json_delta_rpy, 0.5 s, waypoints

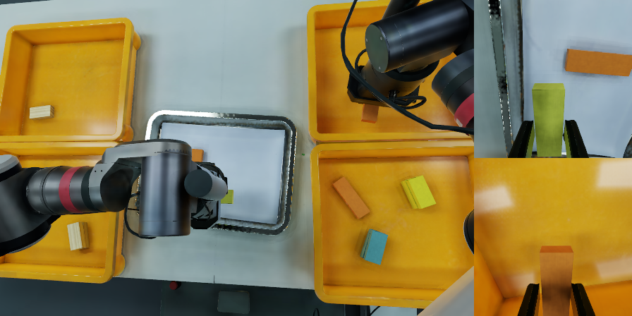R 387 -370 65, -1 0 -100, -18 -98 0, 28. L 185 -42 75, 0 0 -100, 100 1 0, 28. Camera 154 -198 720, 17 16 -97, 3 -99 -15

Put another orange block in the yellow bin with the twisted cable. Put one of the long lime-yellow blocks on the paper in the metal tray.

{"right": {"position": {"x": 7.2, "y": 0.8, "z": -21.7}, "rotation": {"roll": 0.3, "pitch": -0.1, "yaw": -4.0}, "grip": 0.00}, "left": {"position": {"x": 0.0, "y": -12.9, "z": -27.4}, "rotation": {"roll": 0.3, "pitch": -0.1, "yaw": -5.0}, "grip": 0.00}}
